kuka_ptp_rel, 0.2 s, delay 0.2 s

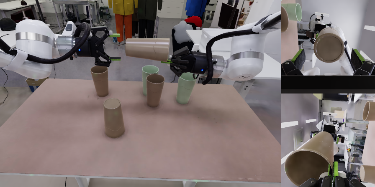R joints 6 -1 2 -133 101 97 -46, 500 -90 285, 8 99 7, 7 6 -100, 4. L joints -41 -5 33 -128 -96 105 34, 510 84 325, 9 -100 -2, 7 -1 100, 83. Camera -79 4 555, 79 -1 -61, 1 -100 3

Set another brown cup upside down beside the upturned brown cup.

R: PTP_REL {A1 0.10, A2 0.03, A3 -0.10, A4 0.02, A5 -0.01, A6 -0.01, A7 -0.01}
R: GRIP(0.2)
L: PTP_REL {A1 -0.69, A2 0.46, A3 -0.31, A4 0.49, A5 -0.74, A6 0.59, A7 -0.05}
